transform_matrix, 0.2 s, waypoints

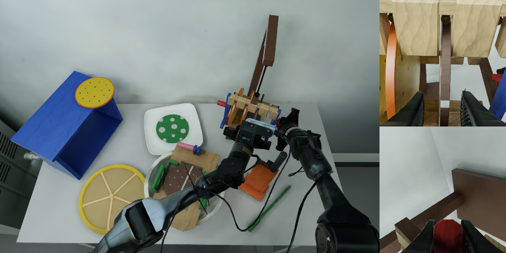R 458 -310 189, 74 -4 -68, -64 29 -71, 17. L 421 -194 242, 86 -38 -34, -40 -92 2, 26. Camera -2 -11 944, 51 2 -86, 0 -100 -2
right matrix: -0.226 -0.639 0.735 0.458 -0.956 0.290 -0.042 -0.310 -0.186 -0.713 -0.676 0.189; gripper: 0.017
left matrix: 0.319 -0.397 0.861 0.421 -0.119 -0.918 -0.379 -0.194 0.940 0.019 -0.340 0.242; gripper: 0.026

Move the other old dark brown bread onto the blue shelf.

right matrix: -0.225 -0.639 0.735 0.458 -0.956 0.289 -0.041 -0.310 -0.186 -0.712 -0.677 0.189; gripper: 0.000
left matrix: 0.313 -0.415 0.854 0.430 -0.132 -0.910 -0.393 -0.199 0.940 0.011 -0.340 0.240
